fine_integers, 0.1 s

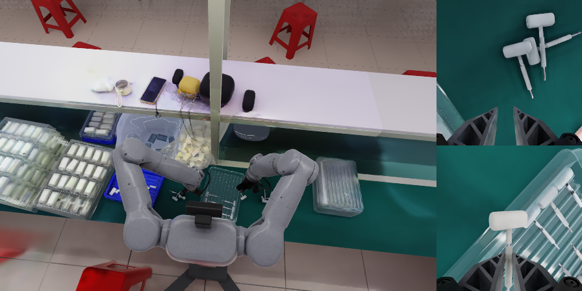R 308 -153 66, -28 30 -91, -56 72 40, 4. L 297 120 68, 8 11 -99, 57 81 14, 14. Camera -106 -47 1334, 48 3 -88, 10 -100 1
30752,-15284,6607,9613,-27588,-5650,443,29661,11983,6844,9338,29438,1997,1371

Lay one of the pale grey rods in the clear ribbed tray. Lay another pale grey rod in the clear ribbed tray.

30613,-11477,5604,14554,-23783,-5820,0,30864,14789,6947,5554,30793,709,1310
